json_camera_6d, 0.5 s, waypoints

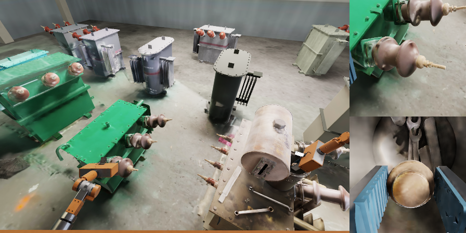R 681 274 848, -12 65 75, 69 -49 53, 34. L -384 274 889, 0 1 100, 100 -1 0, 88. Base. Camera 969, 0 -73 -68
{"right": {"position": [0.681, 0.274, 0.848], "rotation": [-0.715, -0.585, 0.383, 0.688, -0.491, 0.535], "gripper": 0.034}, "left": {"position": [-0.384, 0.274, 0.889], "rotation": [-0.009, -1.000, 0.008, 1.000, -0.009, 0.001], "gripper": 0.088}, "base": [0.000, 0.000, 0.000]}

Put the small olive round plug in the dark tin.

{"right": {"position": [0.681, 0.294, 0.867], "rotation": [-0.726, -0.526, 0.442, 0.684, -0.492, 0.538], "gripper": 0.000}, "left": {"position": [-0.384, 0.274, 0.889], "rotation": [-0.008, -1.000, 0.007, 1.000, -0.008, 0.002], "gripper": 0.088}, "base": [0.000, 0.000, 0.000]}
